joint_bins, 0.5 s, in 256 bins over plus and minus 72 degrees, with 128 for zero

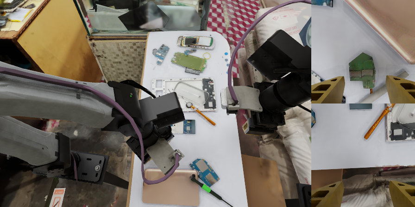R joints 53 87 60 -50 -6 -42, 172 -105 91, 5 25 -97, 99 8 7, 55. L joints -67 86 41 -36 8 62, 76 115 14, -7 -21 -98, -76 64 -8, 50. Camera -55 58 552, 45 14 -88, 15 -99 -8

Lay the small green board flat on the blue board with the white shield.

128 128 129 128 128 128 147 128 128 128 128 129 128 133
